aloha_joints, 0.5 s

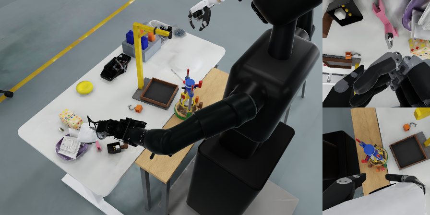R joints 150 -36 -39 101 1 13 -40, 378 -101 433, -12 48 -87, 98 -9 -19, 32, tips -15 118 192, -16 176 201, -26 128 150, -48 134 143, -69 139 137. L joints -53 51 -8 -60 53 7 13, 504 445 139, 39 -61 -69, 84 55 -1, 39, tips 58 125 193, 60 187 202, 60 135 146, 80 139 136, 101 145 128. Camera -145 775 1143, 40 -48 -78, -77 -64 0
[-0.919, 0.890, -0.134, -1.050, 0.930, 0.126, 0.235, 0.40, 0.058, 0.125, 0.193, 0.060, 0.187, 0.202, 0.060, 0.135, 0.146, 0.080, 0.139, 0.136, 0.101, 0.145, 0.128, 2.621, -0.636, -0.686, 1.770, 0.018, 0.229, -0.704, 0.33, -0.015, 0.118, 0.192, -0.016, 0.176, 0.201, -0.026, 0.128, 0.150, -0.048, 0.134, 0.143, -0.069, 0.139, 0.137]

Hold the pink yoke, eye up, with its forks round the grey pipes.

[-0.885, 0.696, -0.136, -0.796, 0.909, 0.179, 0.258, 0.38, 0.058, 0.125, 0.193, 0.060, 0.187, 0.202, 0.060, 0.135, 0.146, 0.080, 0.139, 0.136, 0.101, 0.145, 0.128, 2.621, -0.636, -0.686, 1.770, 0.018, 0.229, -0.704, 0.38, -0.015, 0.118, 0.192, -0.016, 0.176, 0.201, -0.026, 0.128, 0.150, -0.048, 0.134, 0.143, -0.069, 0.139, 0.137]
